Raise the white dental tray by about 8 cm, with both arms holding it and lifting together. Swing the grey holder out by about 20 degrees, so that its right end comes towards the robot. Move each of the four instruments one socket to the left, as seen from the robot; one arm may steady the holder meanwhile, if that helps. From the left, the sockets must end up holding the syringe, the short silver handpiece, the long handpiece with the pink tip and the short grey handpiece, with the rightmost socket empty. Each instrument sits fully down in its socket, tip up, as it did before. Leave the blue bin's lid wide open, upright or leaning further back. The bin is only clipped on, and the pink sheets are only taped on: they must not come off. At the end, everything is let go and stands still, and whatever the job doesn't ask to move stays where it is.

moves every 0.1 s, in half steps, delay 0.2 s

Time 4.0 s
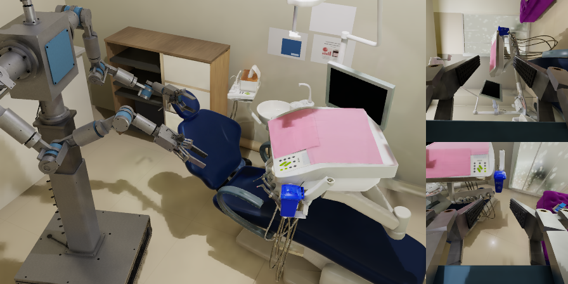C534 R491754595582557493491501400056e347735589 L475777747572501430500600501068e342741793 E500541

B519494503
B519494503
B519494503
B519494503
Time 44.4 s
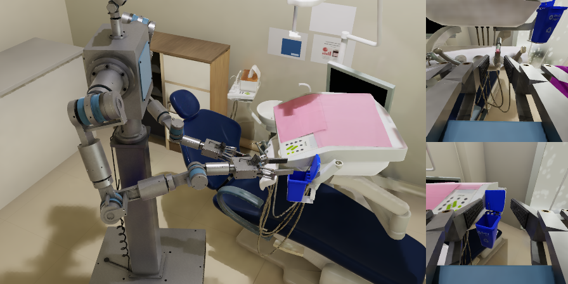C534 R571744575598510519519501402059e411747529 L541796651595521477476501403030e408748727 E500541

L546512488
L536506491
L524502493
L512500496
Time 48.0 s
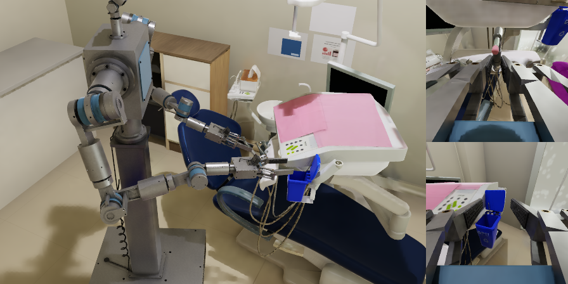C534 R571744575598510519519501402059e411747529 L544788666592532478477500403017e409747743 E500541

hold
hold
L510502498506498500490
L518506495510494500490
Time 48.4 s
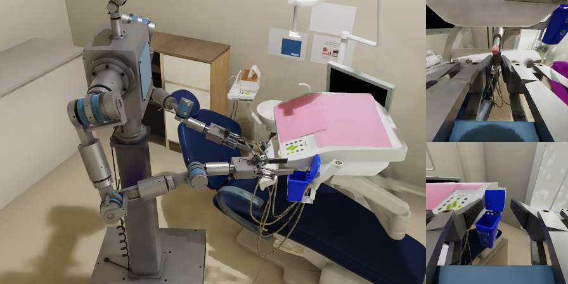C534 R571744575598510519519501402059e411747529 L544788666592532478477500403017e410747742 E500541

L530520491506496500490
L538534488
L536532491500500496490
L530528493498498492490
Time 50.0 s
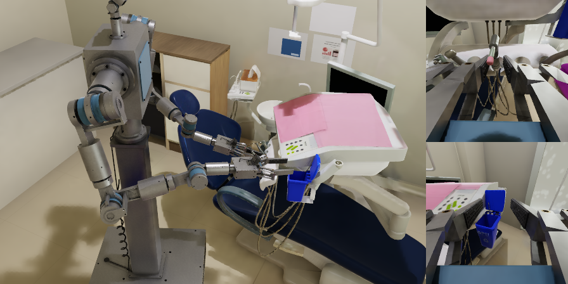C534 R571744575598510519519501402059e411747529 L554798663595525482480504402027e415748730 E500541

hold
L484496503
L470492507
L438488512
L415482515
L422486497498502500500
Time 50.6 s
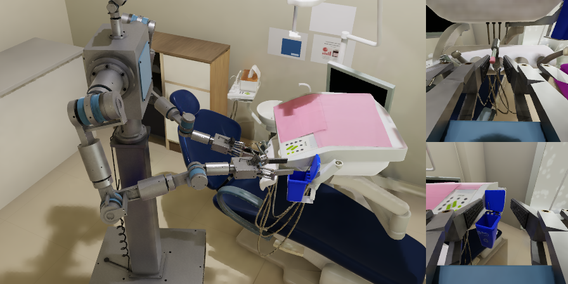C534 R571744575598510518518501402059e411747529 L550796664595525482480504402027e411748732 E500541

L439488477
L459492434496502498500e474500457
L476496399494504498500e495502430
L488494394494504496500
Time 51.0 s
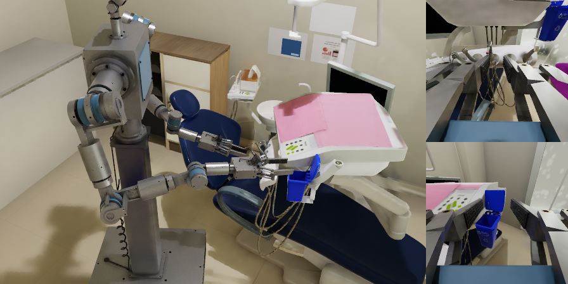C534 R571744575598510519518501402059e411747529 L536793661595524481479503402027e401747733 E500541

L494494404494502496500
L519500433
L544506456498502500500
L543506478e558504490
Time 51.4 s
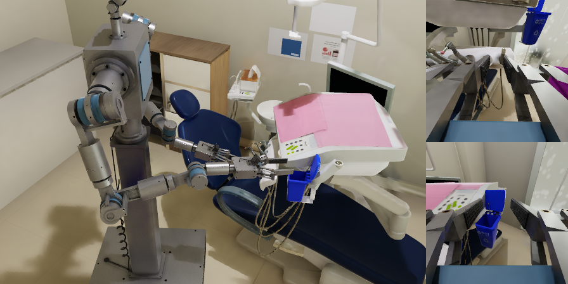C534 R571744575598510519519501402059e411747529 L533793641595522477477499403027e403747721 E500541

L530504489e548502502
L514504497
L504500500
hold
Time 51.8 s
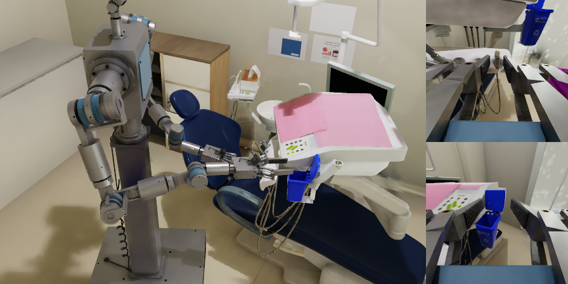C534 R571744575598510519519501402059e411747529 L541794636595521477476498403027e412748717 E500541

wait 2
L510506496
L520512491
L535512487
L545512486e561494484
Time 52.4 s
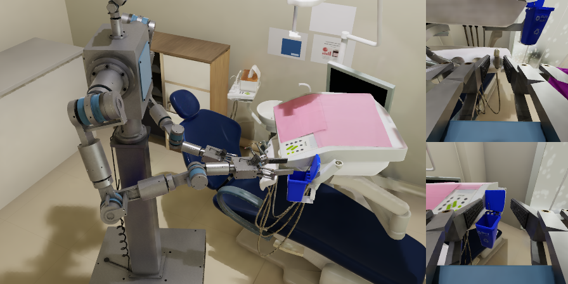C534 R571744575598510519519501402059e411747529 L542795636595522476476498403027e414748717 E500541

L538506491e556494492
L526502495
L512500498
L502500500
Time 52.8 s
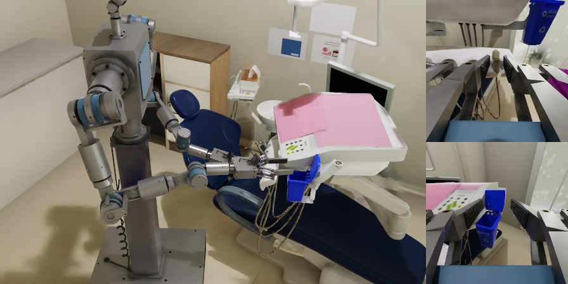C534 R571744575598510519519501402059e411747529 L549797634595521477476498403027e423747714 E500541

L500500498500500498472
L500500498500500498472
L500500500500500500484
L500500500500500500487
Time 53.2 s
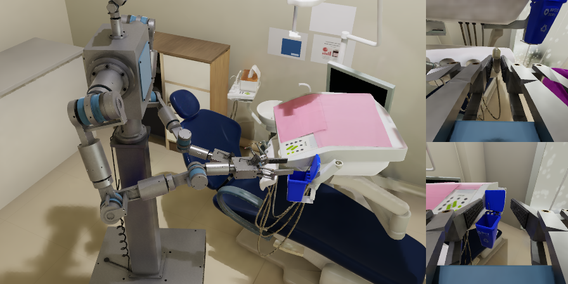C534 R571744575598510519519501402059e411747529 L550798634595521477477498403014e425747714 E500541

L500500500500500500487
L500500500500500500487
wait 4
L498492500500500506490
L494484502503500514490
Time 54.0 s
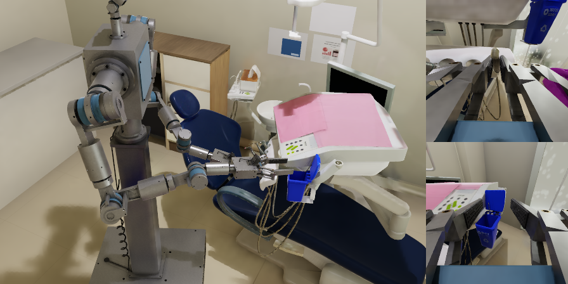C534 R571744575598510519519501402059e411747529 L550798633595521477477499403013e424747714 E500541

L484476505501500514490
L478472507498500512490e487506529
L466458511500500508490e485506537
L457444514
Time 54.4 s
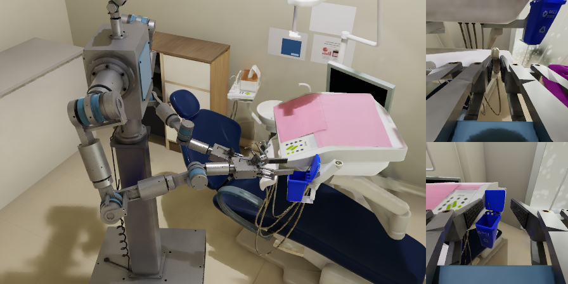C534 R571744575598510519519501402059e411747529 L548793634593529477476499403013e419747716 E500541

L441460516
L431476519
L443490536
L464498555500500498490
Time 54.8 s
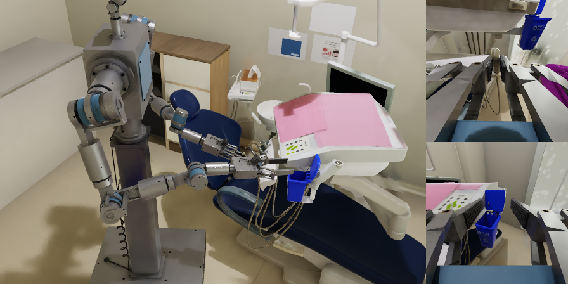C534 R571744575598510519518501402059e411747529 L538784637592531477476498403013e413748723 E500541

L491502568500500496490e462496550
L509504572500500494490e472494547
L530502545
L547502514
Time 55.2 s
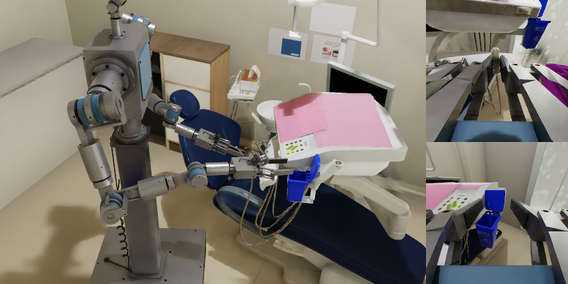C534 R571744575598510519518501402059e411747529 L533783648593529477476498403013e405748732 E500541

L552500496
L552500490
L536508491
L520516493
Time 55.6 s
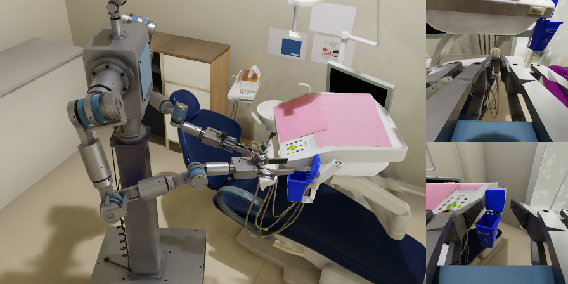C534 R571744575598510519519501402059e411747529 L542783652593528477477498403013e409748734 E500541

L508512498
hold
hold
hold
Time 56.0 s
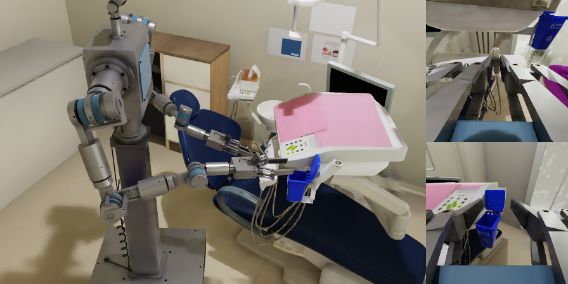C534 R571744575598510519519501402059e411747529 L545786651593528477476499403013e413748732 E500541

hold
hold
hold
hold
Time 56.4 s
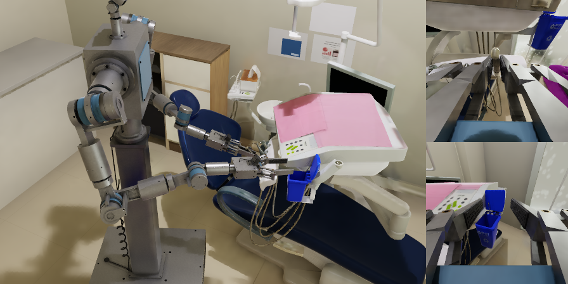C534 R571744575598510519519501402059e411747529 L545786651593528477476499403013e413748732 E500541

hold
hold
hold
hold
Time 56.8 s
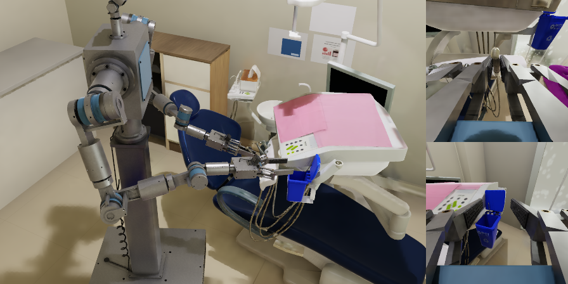C534 R571744575598510519519501402059e411747529 L545786651593528477476499403013e413748732 E500541

hold
hold
hold
hold
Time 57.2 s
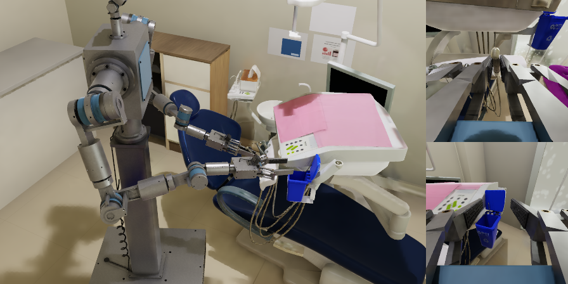C534 R571744575598510519519501402059e411747529 L545786651593528477476499403013e413748732 E500541

hold
hold
hold
hold
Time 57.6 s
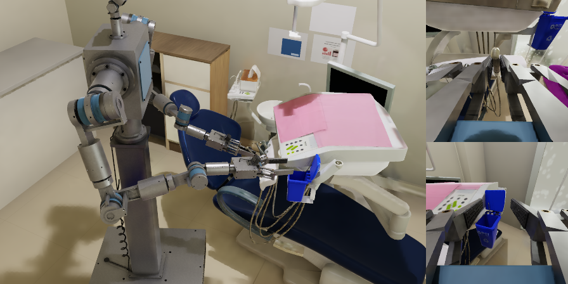C534 R571744575598510519519501402059e411747529 L545786651593528477476499403013e413748732 E500541

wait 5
L508506496502498502490
L516512493504498504490
L522526491
L528538491
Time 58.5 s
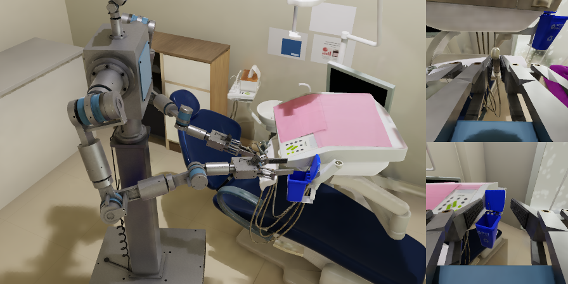C534 R571744575598510519519501402059e411747529 L546786650593529478477499403013e414748731 E500541

L524536493500500496490
L518528495500500494490
L512524494
L512518494
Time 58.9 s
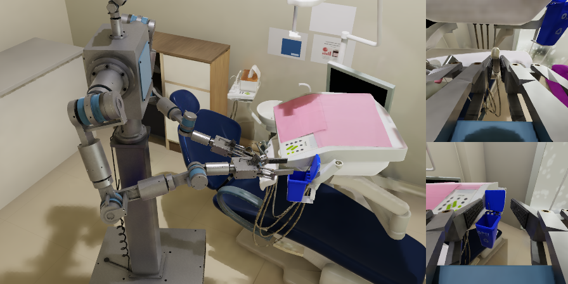C534 R571744575598510519519501402059e411747529 L551794649593528478478499403013e418748727 E500541

L508510498
Le510500504
hold
hold
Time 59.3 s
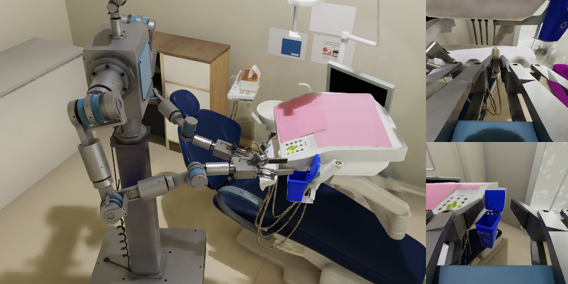C534 R571744575598510519519501402059e411747529 L553797648594527478477500403013e420748725 E500541

hold
hold
hold
hold
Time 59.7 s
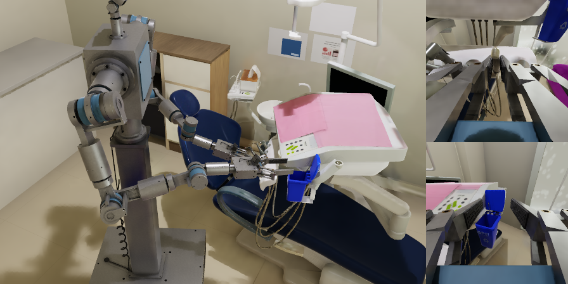C534 R571744575598510519519501402059e411747529 L553797648594527478477500403013e421748725 E500541

hold
hold
L500500500500500498514
L500500500500500498513
L500498500500500500512
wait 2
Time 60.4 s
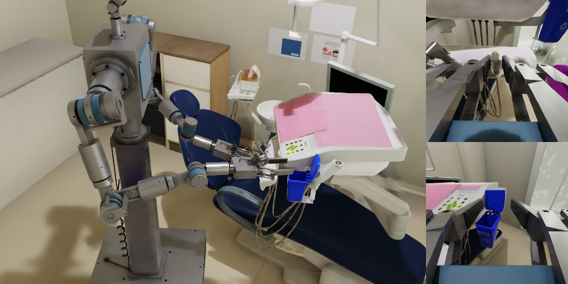C534 R571744575598510519519501402059e411747529 L553797648594527478477500403023e421748725 E500541

hold
hold
L486496503
L470492507
